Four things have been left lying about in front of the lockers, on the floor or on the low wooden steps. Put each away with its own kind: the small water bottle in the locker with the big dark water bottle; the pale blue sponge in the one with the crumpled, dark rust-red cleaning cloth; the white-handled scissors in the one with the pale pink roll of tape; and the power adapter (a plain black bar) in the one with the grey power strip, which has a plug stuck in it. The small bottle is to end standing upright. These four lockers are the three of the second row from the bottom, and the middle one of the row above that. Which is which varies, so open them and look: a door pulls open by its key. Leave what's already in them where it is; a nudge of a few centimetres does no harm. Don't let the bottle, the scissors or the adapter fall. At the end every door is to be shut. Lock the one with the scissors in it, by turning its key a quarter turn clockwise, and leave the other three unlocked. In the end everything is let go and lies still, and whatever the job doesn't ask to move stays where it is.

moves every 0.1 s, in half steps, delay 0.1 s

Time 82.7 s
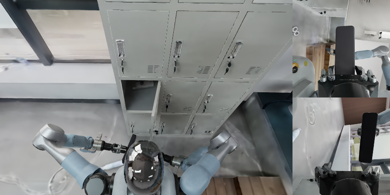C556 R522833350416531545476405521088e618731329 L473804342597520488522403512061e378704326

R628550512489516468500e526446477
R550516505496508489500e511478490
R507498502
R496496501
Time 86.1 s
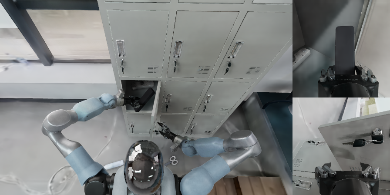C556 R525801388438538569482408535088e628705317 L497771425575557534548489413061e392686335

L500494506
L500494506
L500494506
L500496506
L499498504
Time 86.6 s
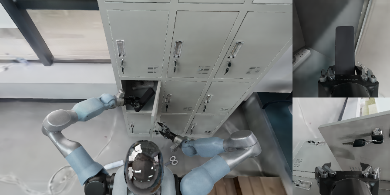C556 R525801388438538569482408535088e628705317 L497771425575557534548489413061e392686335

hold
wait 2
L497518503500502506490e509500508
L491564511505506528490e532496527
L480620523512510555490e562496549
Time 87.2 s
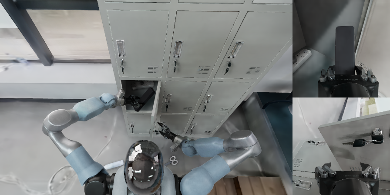C556 R525801388438538568482408535088e628705317 L497775427570562535547496412061e397685338

L470646537522514573490e588498563
L463636554531520580490e606502566
L469606567538524578490e613506562
L485568575542526568490e607512551
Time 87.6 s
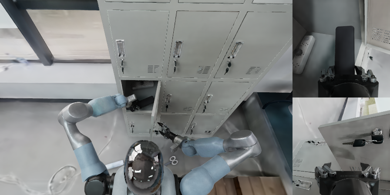C556 R525801388438538568482408535088e628705317 L491801437535582545526538411061e414685349

L500538565537522553490e588514536
L506518542523514532490e556510522
L499508517509506514490e521506508
L492504507
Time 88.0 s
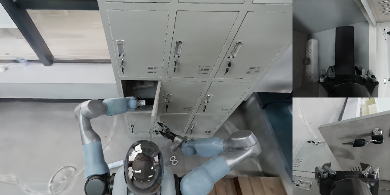C556 R525801388438538568482408535088e628705317 L493806446520580556504557418061e427687355

L491502505
L492502503
L492502503
L492502503
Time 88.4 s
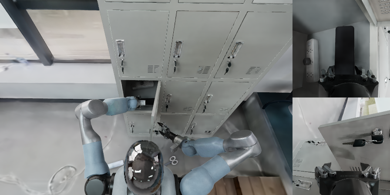C556 R525801388438538568482408535088e628705317 L493806446520580556503557418061e428687355

L494502502
L496502499
hold
hold
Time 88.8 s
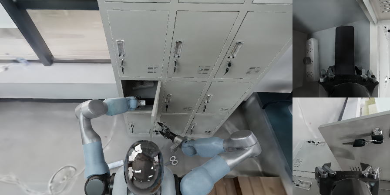C556 R525801388438538568482408535088e628705317 L492806446519580556503557418061e428687355

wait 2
L500506500
L500510500
L500512500
L501512502
L503510501e491518503
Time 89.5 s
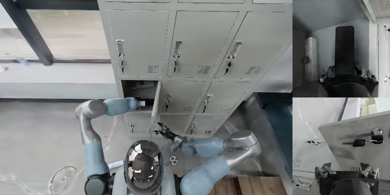C556 R525801388438538568482408535088e628705317 L491809446519580556504557418061e427689355

L504510501e489518504
L504510501
L503508501
L502510499
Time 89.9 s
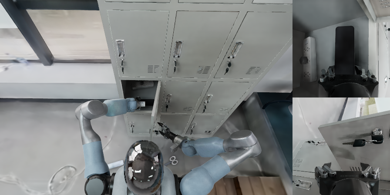C556 R525801388438538568482408535088e628705317 L492810447519580557503557418061e426691356

L501514497
L500500500
L500500500500500500490
hold
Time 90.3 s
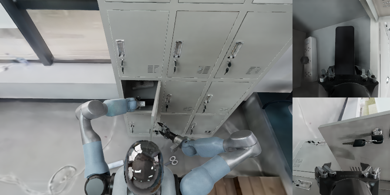C556 R525801388438538568482408535088e628705317 L492810447519580557504558418061e426692356

hold
hold
hold
L501502497500500500522
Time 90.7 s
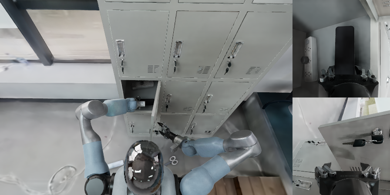C556 R525801388438538568482408535088e628705317 L492810447519580557504558419061e426692356

L502500499500500500522
L501502497500500500519
L499502498498500501506
L499504496
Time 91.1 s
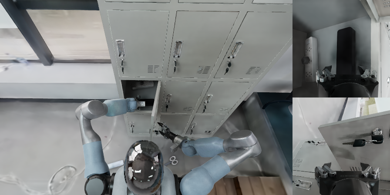C556 R525801388438538568482408535088e628705317 L492810448519579558504558419081e426692356

hold
hold
L492472475
L485442454
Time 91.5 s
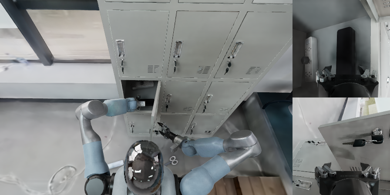C556 R525801388438538568482408535088e628705317 L491809445518580557503557418081e424688354

L477422436497500499500
L474426420494502500500
L468430409490502501500
L464430411489500499500e467414431
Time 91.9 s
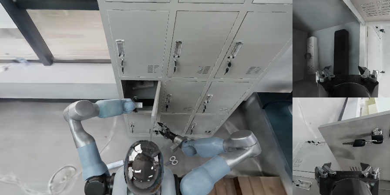C556 R525801388438538568482408535088e628705317 L485795430518583553503553416081e416676345

L459430415487498500500e473414425
L452430419487498500500
L444430426487494498500
L436432428484492497500e465438408
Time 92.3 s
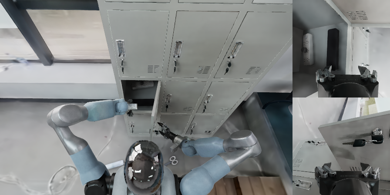C556 R525801388438538568482408535088e628705317 L475782413517588544505544410081e409662329

L433430438485488494500e474440403
L425428445485486494500
L424430447485486492500
L422428450485484492500
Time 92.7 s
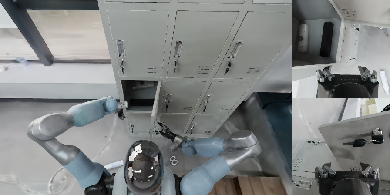C556 R525801388438538568482408535088e628705317 L461769400518593534515531406081e402653311

L420430450485482492500e483470404
L421430452486480490500e494468405
L427444459489480491500
L438460466491484492500
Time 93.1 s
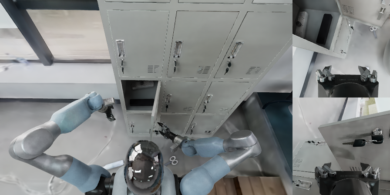C556 R525801388438538568482408535088e628705317 L446757389520595525529518406081e398648295

L442470464491486492500
L462478481494490496500e512484467
L461486479494490496500e519482468
L449488466492488494500
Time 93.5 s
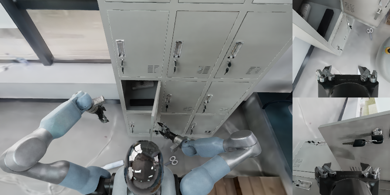C556 R525801388438538568482408535088e628705317 L437753382522596520537511408081e396648285

L443488462491486492500
L461490477494490496500
L467492482497492497500e512490479
L468494479497492497500e517488480
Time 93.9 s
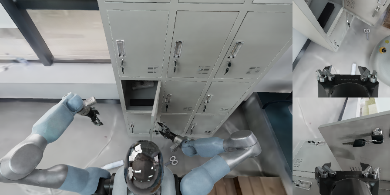C556 R525801388438538568482408535088e628705317 L428752376525596516544504410081e396647279

L468494481495492497500
L478496484497494497500
L482494489497496499500
L486496490
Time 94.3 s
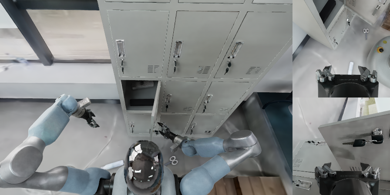C556 R525801388438538568482408535088e628705317 L423752372525596514549500413081e398646277

L485496494499498498500
L487496494499496498500e511492494
L487496494e513490496
L487496494498498501500
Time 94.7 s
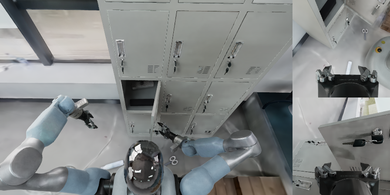C556 R525801388438538568482408535088e628705317 L421751370526596514551499414081e398645275

L492498496
L496498501
L498498501
hold
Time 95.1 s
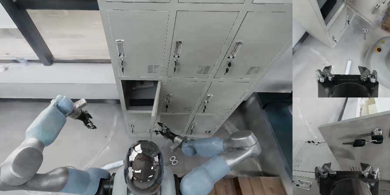C556 R525801388438538568482408535088e627705317 L420751370526596513551498414081e399645275

hold
R490492501500500500460
R480486504500500500460
R470476506500498500466
R468474506500498500485
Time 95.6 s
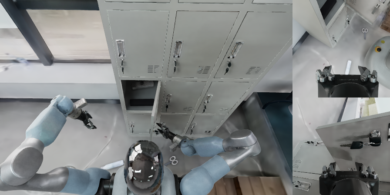C556 R522799389438539568482408535049e627704318 L420751370526596513551498414081e399645275

R465470507502500499494
R460468507
R452464507
R451462512
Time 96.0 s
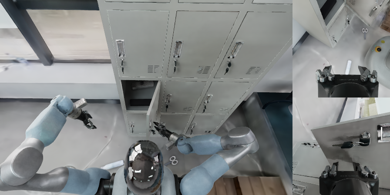C556 R515794390439539569481408535044e624702322 L420751370526596513551498414081e399645275

R449460517
R448458521
R448456528
R451456531
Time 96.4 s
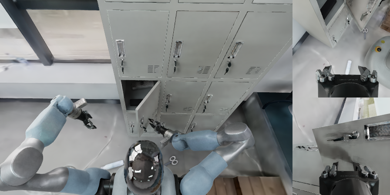C556 R506787394438539568482408536044e620700327 L420751370526596513551498414081e399645275

R455456536
R459456541
R461454547503498501500
R463454548
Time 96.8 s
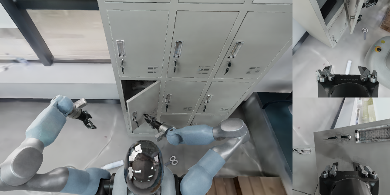C556 R497779401437539568482408535044e614696332 L420751370526596513551498414081e399645275

R471458552e469470521
R471458554e468468519
R480460553
R485462549
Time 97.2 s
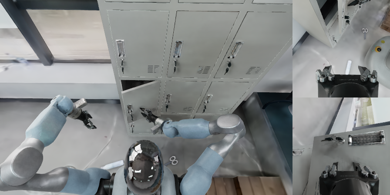C556 R491772410437538567482408535043e609692335 L420751370526596513551498414081e399645275

R489468544
R490470541
R493474536
R496476533
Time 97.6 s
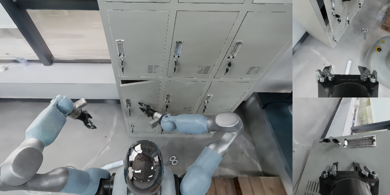C556 R489767417437538568482408535043e607689336 L420751370526596513551498414081e399645275

R498482526
R499486523
R498492513
R499494509
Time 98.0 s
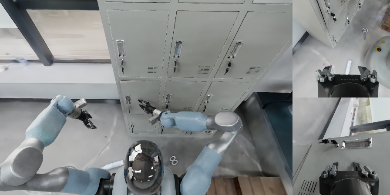C556 R488765420437538568482408535043e606688337 L420751370526596513551498414081e399645275

R499496504
R501496504
R501496504
R501498504
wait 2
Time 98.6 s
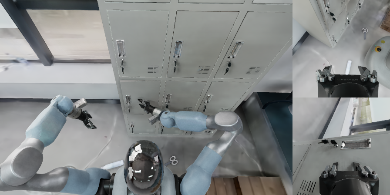C556 R488764421437538568482408534043e606688337 L420751370526596513551498414081e399645275

R499498504
R499498509
R499498509
R501500508
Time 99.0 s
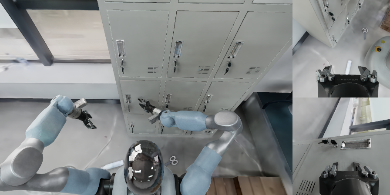C556 R488764422437538568482408534043e605688337 L420751370526596513551498414081e399645275

R501502508
R500502506
R500502506
R500502506
